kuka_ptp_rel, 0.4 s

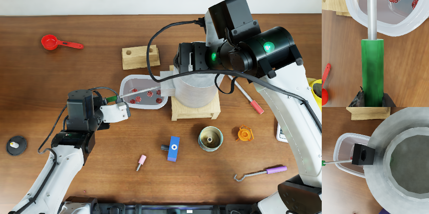R joints 26 99 113 -73 -9 22, 360 -44 324, 39 37 -85, 19 -93 -32, 95. L joints -4 70 31 -5 1 78, 332 225 119, 71 -7 -70, -70 -20 -68, 14. Camera 30 33 898, 35 1 -94, 1 -100 -1

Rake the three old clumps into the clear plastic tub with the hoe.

R: GRIP(94.7)
L: PTP_REL {A1 2.67, A2 -0.06, A3 -0.03, A4 -0.14, A5 1.90, A6 1.89}
L: GRIP(0.0)
